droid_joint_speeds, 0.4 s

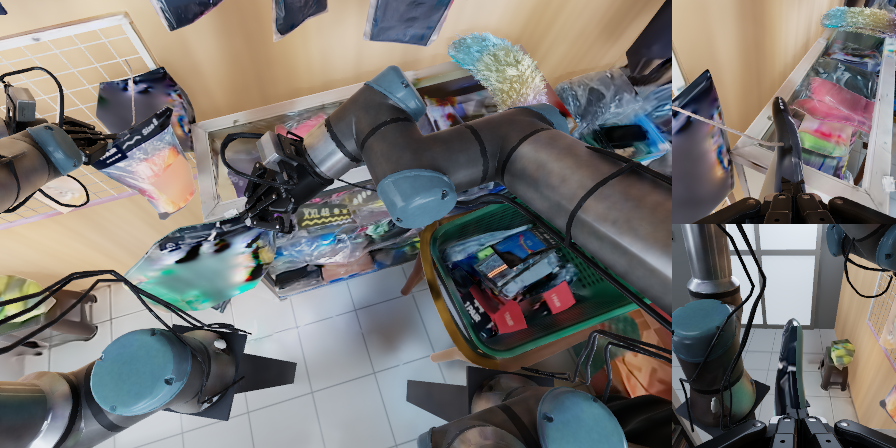R joints 116 -90 119 -114 -34 86, 234 201 251, -40 73 -56, 88 47 -2, 3. L joints 126 -86 127 -144 -136 -108, 411 534 179, 54 -49 -68, -66 -75 0, 3. Camera 37 1 757, 38 9 -92, 14 -99 -4

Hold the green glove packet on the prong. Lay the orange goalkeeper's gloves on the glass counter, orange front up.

[-0.07, -0.18, 0.12, 0.05, -0.05, -0.01, 1.00, 0.01, -0.02, 0.02, 0.01, 0.00, 0.01, 1.00]
